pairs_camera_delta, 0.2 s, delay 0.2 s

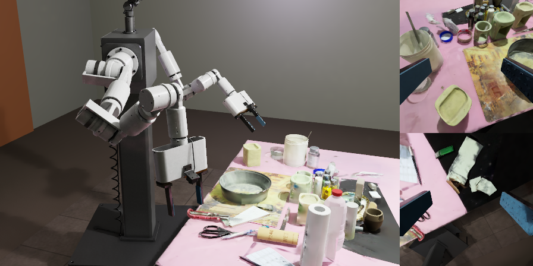R -39 202 1270, 9 97 24, -76 22 -61, 94. L 267 -33 2100, 61 77 -18, -59 28 -76, 94. Base. Camera 905, 0 -94 -34

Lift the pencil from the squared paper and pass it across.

R: position x=+0 y=+0 z=+0 rotation rx=-0.1 ry=+0.1 rz=+0.0 | L: position x=+0 y=+0 z=+0 rotation rx=+0.1 ry=+0.0 rz=+0.0 | base forward=+19 left=+5 turn_left=+0.9
